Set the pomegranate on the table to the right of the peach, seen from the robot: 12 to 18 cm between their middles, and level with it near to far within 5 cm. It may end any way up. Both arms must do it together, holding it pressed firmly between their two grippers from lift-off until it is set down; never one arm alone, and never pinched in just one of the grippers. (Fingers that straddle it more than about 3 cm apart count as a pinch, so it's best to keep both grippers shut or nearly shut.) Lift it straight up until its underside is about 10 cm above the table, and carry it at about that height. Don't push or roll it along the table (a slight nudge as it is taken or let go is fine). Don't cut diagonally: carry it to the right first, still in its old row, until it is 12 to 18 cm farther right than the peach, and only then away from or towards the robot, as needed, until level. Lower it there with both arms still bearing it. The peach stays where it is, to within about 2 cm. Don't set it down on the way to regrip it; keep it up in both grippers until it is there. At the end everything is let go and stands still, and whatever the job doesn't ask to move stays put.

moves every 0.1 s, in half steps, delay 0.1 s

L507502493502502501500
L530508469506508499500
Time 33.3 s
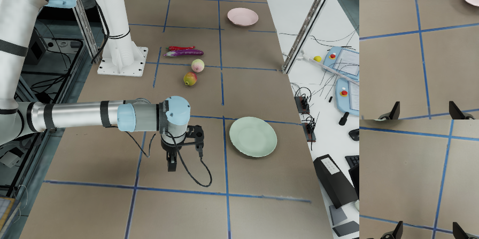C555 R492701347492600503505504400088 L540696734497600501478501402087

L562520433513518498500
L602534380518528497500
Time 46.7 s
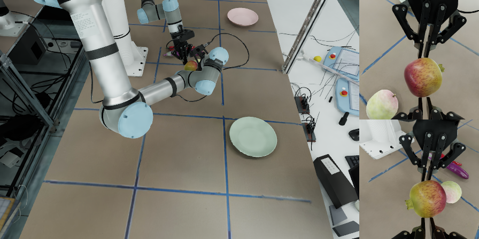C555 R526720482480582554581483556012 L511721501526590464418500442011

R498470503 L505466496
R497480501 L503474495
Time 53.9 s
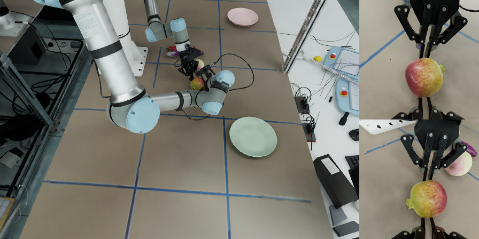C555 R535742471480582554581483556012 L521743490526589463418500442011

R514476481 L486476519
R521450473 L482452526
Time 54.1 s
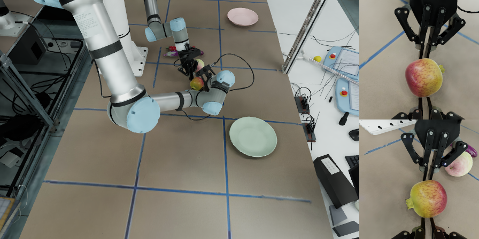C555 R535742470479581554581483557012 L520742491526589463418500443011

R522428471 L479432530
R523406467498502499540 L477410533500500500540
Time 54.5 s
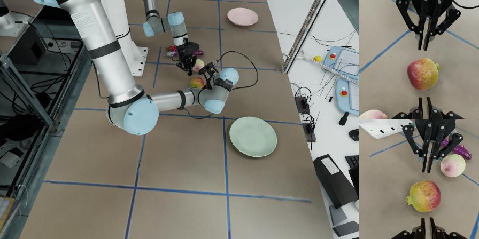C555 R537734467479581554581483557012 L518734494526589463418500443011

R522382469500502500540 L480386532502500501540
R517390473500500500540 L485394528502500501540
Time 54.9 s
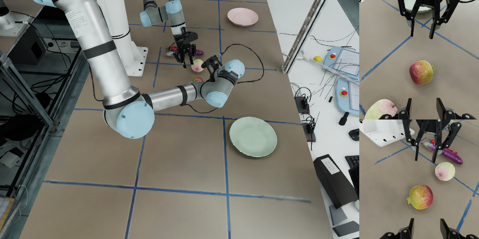C555 R540721464480582554581483556051 L515721497526589463418500443050

R508440486500500500536 L495444516500500500536
R506462490500500500530 L498464511500500500531
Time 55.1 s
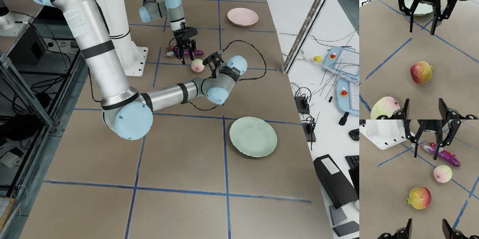C555 R540716463479582554581483557063 L515716498526589463418500443061

R504476493500500500518 L500478507500500500520
R503486495500502500505 L501490506500500500506
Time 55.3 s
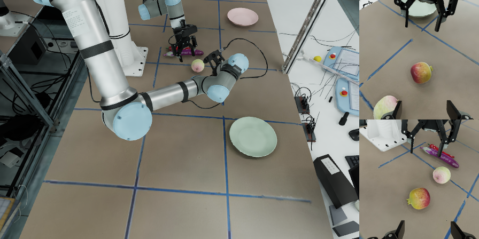C555 R541713463479582554581483557085 L514713499526589463418500443084

R502492497 L502494504
R502496497 L502498504
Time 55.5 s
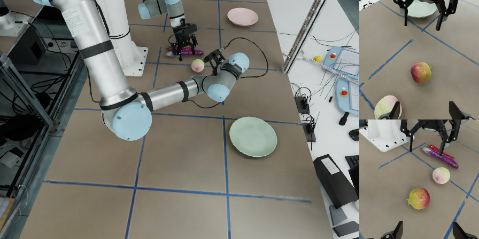C555 R541713462479582554581483557087 L514712499526589463418500443087

R502496497
R502498497
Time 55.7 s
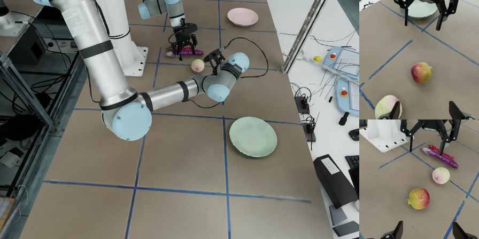C555 R541712462479582554581483556087 L514712499526589463418500443087

hold
hold
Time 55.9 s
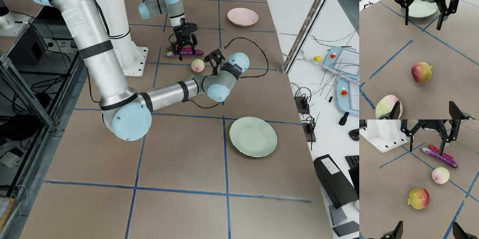C555 R541712462480582554581483556087 L514712499526589463418500443087

hold
hold
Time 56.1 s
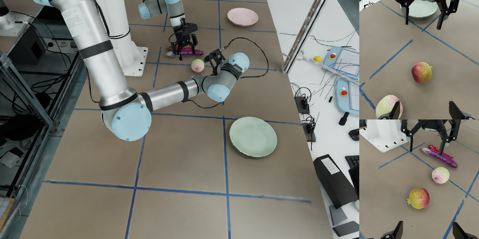C555 R541712462480582554581483556087 L514712499526589463418500443087

hold
hold
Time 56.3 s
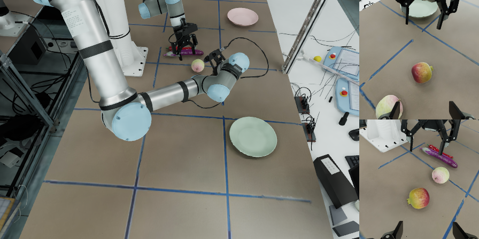C555 R541712462480582554581483556087 L514712499526589463418500443087

hold
hold
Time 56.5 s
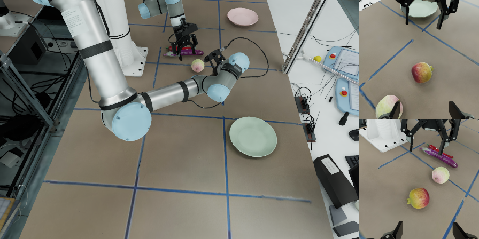C555 R541712462480582554581483556087 L514712499526589463418500443087

hold
hold
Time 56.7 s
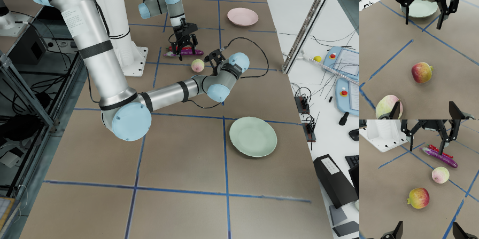C555 R541712462480582554581483556087 L514712499526589463418500443087

hold
hold
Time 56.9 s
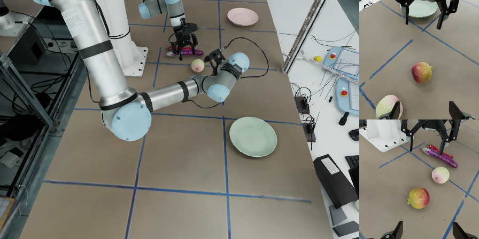C555 R541712462480582554581483556087 L514712499526589463418500443087

done
